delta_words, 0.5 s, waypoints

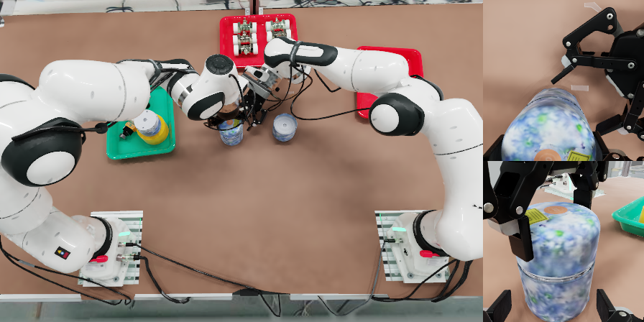R -44 1009 474, -57 42 -71, -78 0 63, 89. L -70 958 447, 0 100 0, 98 0 22, 88. Camera 1051, -3 95 31, 100 3 0

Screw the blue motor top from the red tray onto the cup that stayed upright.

R left 25 down 16 near 27 cw 1 tipleft 1 L down 5 near 1 tipaway 0 close 39
